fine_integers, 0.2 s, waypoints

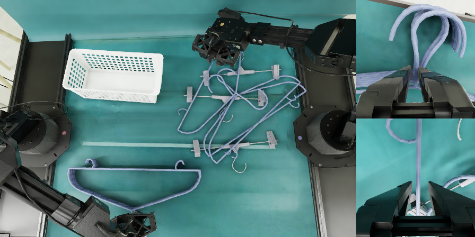R 270 -115 36, 8 -8 -99, -46 -89 4, 16. L -261 146 52, 1 1 -100, -22 98 1, 4. Camera -144 5 799, 26 1 -97, 0 -100 -1
26981,-11453,3571,29898,-7321,1423,1596,-26088,14600,5155,-3390,31119,103,381

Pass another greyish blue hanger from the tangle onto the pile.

26998,-11375,3642,29971,-7338,1423,0,-26089,14624,5213,-3404,31118,104,1486
